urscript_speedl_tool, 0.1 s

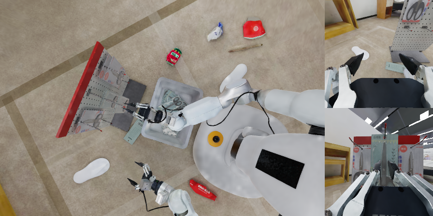R -172 731 39, -85 -45 27, 32 -3 95, 19. L -164 875 -302, -84 43 34, 37 0 93, 95. Camera 1184, 0 100 4, 100 0 0

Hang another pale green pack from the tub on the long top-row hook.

speedl(in_tool([-0.064, 0.009, 0.127, 0.00, 0.00, 0.00]), a=5) # right
rq_move(241) # right
speedl(in_tool([0.000, 0.000, 0.000, 0.00, 0.00, 0.00]), a=5) # left
rq_move(1) # left
